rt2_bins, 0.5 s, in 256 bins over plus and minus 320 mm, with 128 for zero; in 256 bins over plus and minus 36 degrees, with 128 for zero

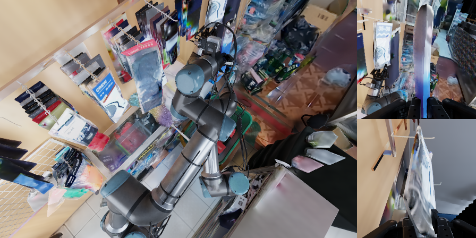R 905 -674 385, 30 -68 67, -94 -32 9, 34. L 492 -400 671, 39 -78 -49, -83 -53 18, 7. Camera 139 -9 1252, 31 -16 -94, -47 -88 0

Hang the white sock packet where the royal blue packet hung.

0 120 126 129 128 128 128 255 128 128 128 128 128 128 254
